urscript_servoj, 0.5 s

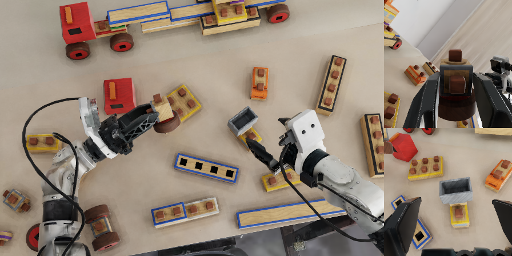R joints -13 -76 6 -25 86 31 -2, 316 -146 120, 69 51 -51, 51 -85 -17, 75. L joints -43 33 -13 34 -67 29 -60, 369 60 140, 41 -88 24, -74 -17 65, 31. Camera 70 17 929, 31 -3 -95, -10 -100 0
servoj([-0.2323, -1.3256, 0.1090, -0.4357, 1.5023, 0.5468, -0.0378]) # right
rq_move(19) # right
servoj([-0.7563, 0.5749, -0.2288, 0.5923, -1.1770, 0.5066, -1.0432]) # left
rq_move(158) # left

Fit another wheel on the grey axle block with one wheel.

servoj([-0.1885, -1.4572, 0.0978, -0.1971, 1.3706, 0.6053, 0.1979]) # right
rq_move(16) # right
rq_move(255) # left
